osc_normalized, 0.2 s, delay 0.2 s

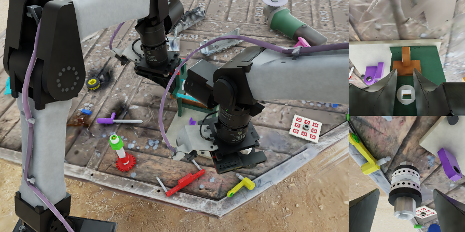R 217 -71 61, 0 0 -100, 92 38 0, 77. L 380 111 88, 0 -1 -100, 97 -25 0, 23. Camera -82 1 558, 61 15 -78, 15 -99 -8

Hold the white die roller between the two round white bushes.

[0.000, 0.000, 0.000, 0.000, 0.000, 0.000, 1.00, 0.000, 0.000, 0.000, 0.000, 0.000, 0.000, 0.47]
